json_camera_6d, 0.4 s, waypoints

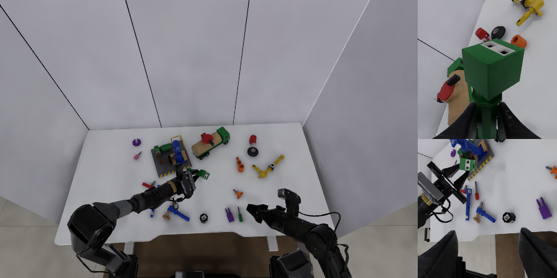R 154 228 763, -57 -9 81, 74 37 56, 54. L -55 145 990, 64 -29 71, 27 95 15, 18. Camera 1071, -1 -56 -83
{"right": {"position": [0.154, 0.228, 0.763], "rotation": [0.356, -0.923, 0.147, 0.738, 0.374, 0.562], "gripper": 0.054}, "left": {"position": [-0.055, 0.145, 0.990], "rotation": [0.722, -0.096, -0.685, 0.268, 0.952, 0.149], "gripper": 0.018}}

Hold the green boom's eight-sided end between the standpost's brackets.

{"right": {"position": [0.073, 0.174, 0.761], "rotation": [0.440, -0.675, 0.593, 0.460, 0.736, 0.496], "gripper": 0.053}, "left": {"position": [-0.085, 0.110, 0.939], "rotation": [0.520, -0.312, -0.795, 0.632, 0.767, 0.112], "gripper": 0.000}}
